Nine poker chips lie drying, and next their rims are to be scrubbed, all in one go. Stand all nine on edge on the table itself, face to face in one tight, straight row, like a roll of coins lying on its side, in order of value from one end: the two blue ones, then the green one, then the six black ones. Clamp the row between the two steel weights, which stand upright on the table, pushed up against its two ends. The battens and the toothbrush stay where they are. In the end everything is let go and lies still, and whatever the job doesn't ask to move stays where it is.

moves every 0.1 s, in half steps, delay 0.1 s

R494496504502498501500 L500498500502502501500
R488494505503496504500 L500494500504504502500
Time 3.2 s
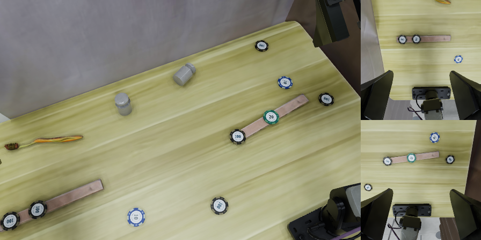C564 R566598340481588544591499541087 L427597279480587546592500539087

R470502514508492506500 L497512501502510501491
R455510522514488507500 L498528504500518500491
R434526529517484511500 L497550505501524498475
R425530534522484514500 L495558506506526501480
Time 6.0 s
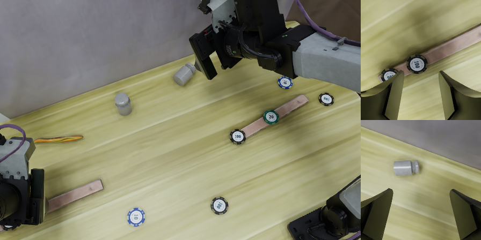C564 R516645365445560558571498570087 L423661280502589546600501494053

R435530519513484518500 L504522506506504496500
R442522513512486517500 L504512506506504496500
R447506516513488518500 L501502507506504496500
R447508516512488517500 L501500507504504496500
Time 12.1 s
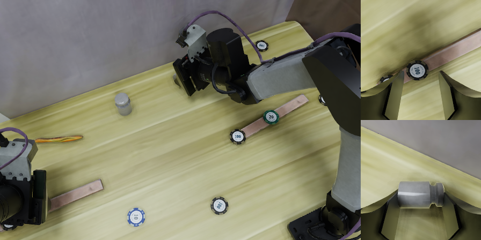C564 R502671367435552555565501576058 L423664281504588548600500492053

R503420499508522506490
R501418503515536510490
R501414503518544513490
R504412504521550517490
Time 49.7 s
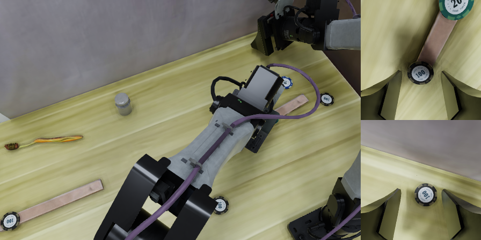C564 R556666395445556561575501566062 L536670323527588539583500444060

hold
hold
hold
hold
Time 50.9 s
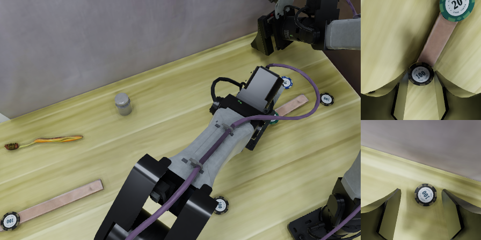C564 R556666395445556561575501566062 L537670324527588540583500444039

L498454499
L498430499
L488418474
L482406455
L479412444
L473434428501502498490
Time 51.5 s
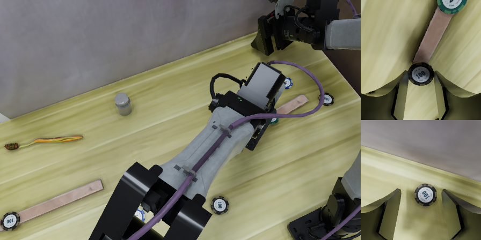C564 R556666395445556561575501566062 L535663320527588540583500444039

L468458421
L462472411499502502490
L477470444
L482464451506502496490
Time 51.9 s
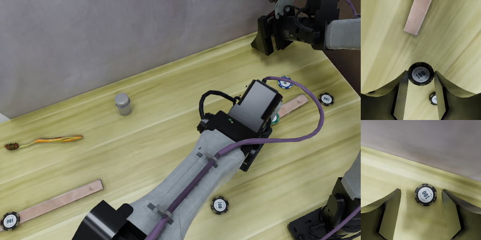C564 R556666395445556561575501566062 L529660307526589537582500443039

L483466449507502495490
L473474430504502496490
L485470454507500495490
L488472458508500493490
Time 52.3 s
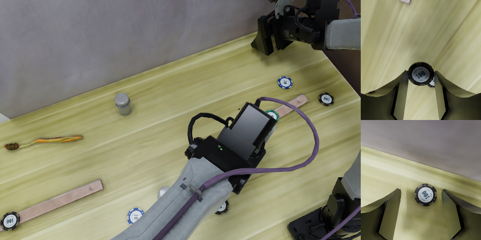C564 R556666395445556561575501566062 L524659295525590536581501441039

L486480453508500493490
L478488437505500494490
L488482453507500495490
L495488470508500493490
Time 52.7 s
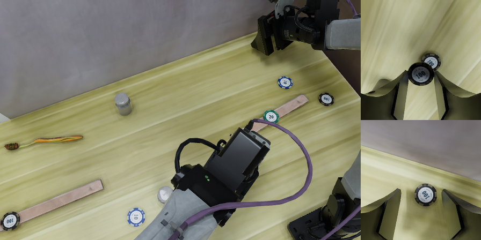C564 R556666395445556561575501566062 L520659285526590536580501440039

L496496480508498493490
L495504479505498494490
L498500486507498495490
L504492493508500493490
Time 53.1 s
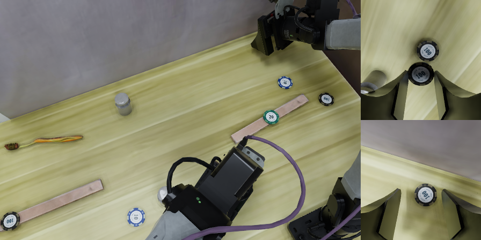C564 R556666395445556561575501566062 L518662279526590536580501440039

L508492502508500493490
L509492509508498493490
L510494512508498493490
L509498509505498494490
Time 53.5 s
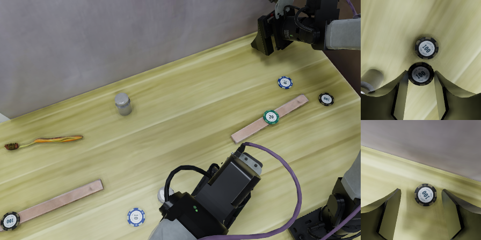C564 R556666395445556561575501566062 L517664278527589536580501440039

L509502509505500494490
L509500509504500496490
L509496509504500496490
L509494509
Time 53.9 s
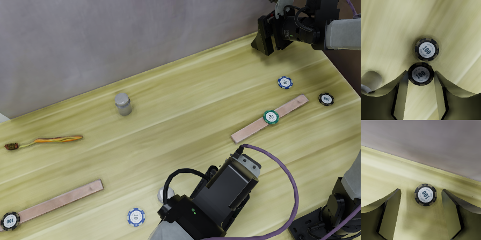C564 R556666395445556561575501566062 L517665278527589538580501440039

L507494508
L506494505
L506494505
L504494504
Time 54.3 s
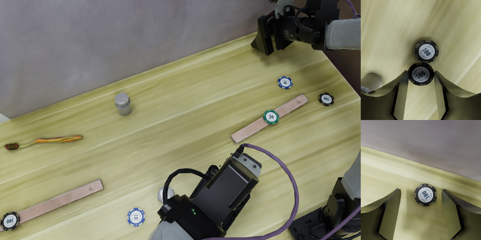C564 R556666395445556561575501566062 L518665278528588538580501440039

L504494504
L504496504
L504496504
L503496504
L504496502
L504496502
L503496504
L504496502
L504496502
L503496504
L503496504
L504496502
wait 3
